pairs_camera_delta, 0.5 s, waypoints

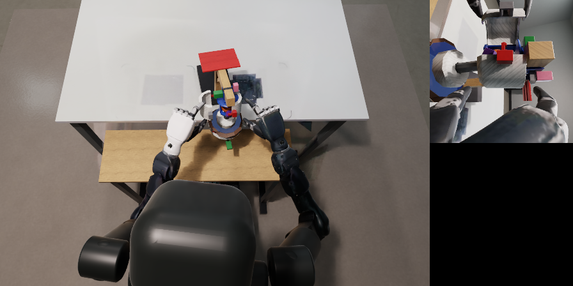R 102 -106 930, -67 -56 49, -2 -64 -77, 78, tips -1 70 171, 7 159 175, -6 102 117, -26 105 118, -44 107 116. L -34 -101 927, 66 -59 46, -4 -64 -77, 66, tips -6 64 181, -5 148 188, 9 98 122, 27 101 123, 45 104 119. Camera 1085, 0 -37 -93

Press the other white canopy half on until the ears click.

R: position x=-6 y=-3 z=+1 rotation rx=+0.5 ry=+0.4 rz=-0.2 grip=+7 thumb thumb_x=+0 thumb_y=+0 thumb_z=+0 index index_x=+0 index_y=+0 index_z=+0 ring ring_x=+0 ring_y=+0 ring_z=+0 little little_x=+0 little_y=+0 little_z=+0 | L: position x=+0 y=+0 z=+0 grip=-46 thumb thumb_x=+0 thumb_y=+0 thumb_z=+0 index index_x=+0 index_y=+0 index_z=+0
